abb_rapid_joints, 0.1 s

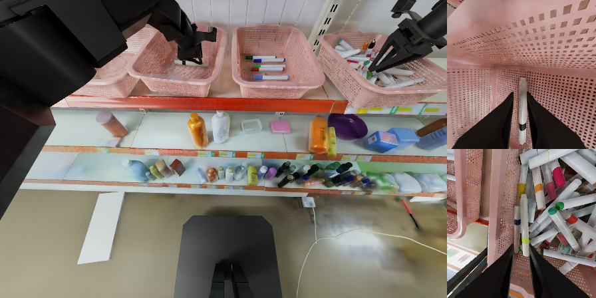R joints -85 62 80 -79 -97 -5 83, 609 -395 112, 14 23 -96, 22 -96 -20, 25. L joints 81 -19 -76 44 24 -56 -26, 782 121 40, 44 -31 -84, -88 2 -47, 22. Torso joints 40. Base. Camera 218 26 338, 50 0 -87, 1 -100 0
T_ROB_R: MoveAbsJ [-84.8,62.1,79.9,-79.1,-97.5,-4.8,83.3], vmax, fine, tool0;
T_ROB_R: g_MoveTo 25.1;
T_ROB_L: MoveAbsJ [81.3,-19.1,-75.9,44.1,23.5,-56.1,-25.8], vmax, fine, tool0;
T_ROB_L: g_MoveTo 22.2;
Set_torso [40.0];
Set_base [0.0,0.0,0.0];

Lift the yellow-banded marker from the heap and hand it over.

T_ROB_R: MoveAbsJ [-84.9,62.2,79.9,-79.0,-97.5,-4.8,83.3], vmax, fine, tool0;
T_ROB_R: g_MoveTo 24.8;
T_ROB_L: MoveAbsJ [81.3,-19.3,-76.0,44.1,23.5,-56.1,-25.8], vmax, fine, tool0;
T_ROB_L: g_MoveTo 21.9;
